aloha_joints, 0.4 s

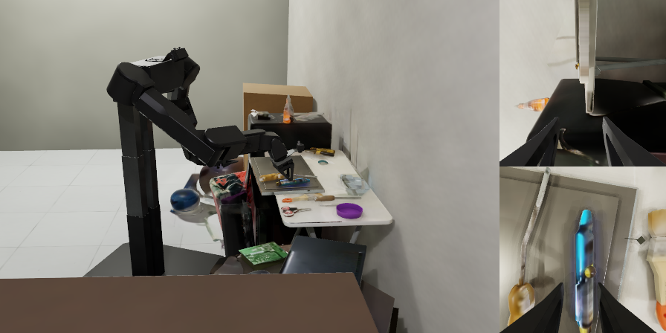R joints -57 0 82 -67 -60 -29 59, 509 113 172, 33 24 -91, 60 -80 0, 35. L joints -36 -41 -29 85 -72 56 -52, 169 388 128, 94 35 0, 0 0 -100, 44. Camera 1000 -1660 884, -33 88 -34, 94 35 0
[-0.633, -0.718, -0.504, 1.484, -1.249, 0.971, -0.914, 0.44, -0.988, 0.005, 1.425, -1.168, -1.040, -0.512, 1.029, 0.35]

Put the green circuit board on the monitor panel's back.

[-0.633, -0.718, -0.504, 1.484, -1.249, 0.971, -0.914, 0.45, -1.047, 0.186, 1.482, -1.480, -0.972, -0.537, 1.132, 0.36]
